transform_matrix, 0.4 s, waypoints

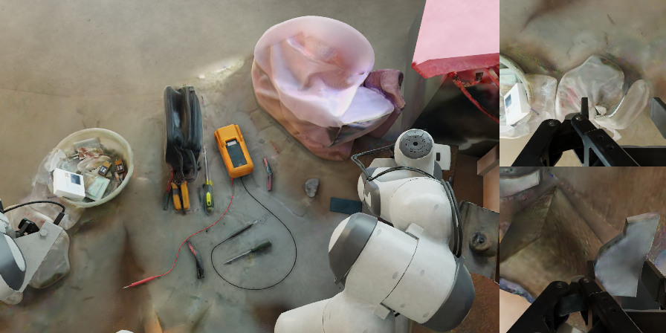R 388 -632 152, 17 -35 -92, 91 42 0, 50. L 284 382 342, 6 8 -99, -81 59 0, 63. Camera -10 -74 1315, 39 -8 -92, -20 -98 0
right matrix: -0.388 0.907 0.165 0.388 0.839 0.421 -0.345 -0.632 -0.383 0.005 -0.924 0.152; gripper: 0.050
left matrix: -0.590 -0.805 0.063 0.284 -0.801 0.593 0.084 0.382 -0.104 -0.001 -0.995 0.342; gripper: 0.063

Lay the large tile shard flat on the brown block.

right matrix: -0.382 0.913 0.146 0.395 0.851 0.409 -0.329 -0.688 -0.360 -0.002 -0.933 0.178; gripper: 0.036
left matrix: -0.587 -0.807 0.063 0.284 -0.803 0.590 0.082 0.382 -0.104 -0.002 -0.995 0.342; gripper: 0.062
